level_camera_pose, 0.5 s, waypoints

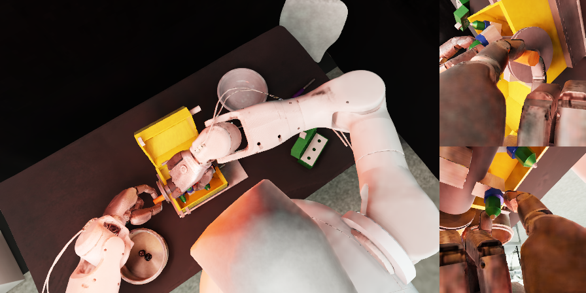R -87 881 124, -5 99 -12, 97 8 21, 24, tips -52 -76 196, -48 -108 196, -28 -77 96, -8 -81 89, 10 -88 81. L -178 905 94, 64 76 11, -57 37 73, 14, tips -49 81 192, -48 104 192, -29 79 95, -10 81 92, 9 87 81. Camera 1038, 0 96 27, 100 0 0
R478720281495599488597508521024t500500500i500500500m500500500r500500500l500500500 L455726274564576511443537573014t500500500i500500500m500500500r500500500l500500500

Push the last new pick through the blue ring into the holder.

R478717282496599488597507521039t498504501i498496501 L455726274564576511443537573000t500499500
